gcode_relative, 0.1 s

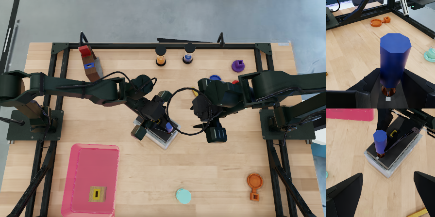R -32 -105 245, -6 59 -81, 100 9 0, 54. L -43 -18 160, -47 -72 -50, -84 55 0, 22. Camera -226 -8 932, 31 0 -95, 0 -100 -1

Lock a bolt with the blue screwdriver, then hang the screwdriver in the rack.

T1 G91 G1 X0.0 Y0.0 Z0.0 A0.0 B0.0 C0.0 S54.6
T2 G91 G1 X0.4 Y-0.7 Z0.0 A0.1 B0.1 C-2.9 S0.0
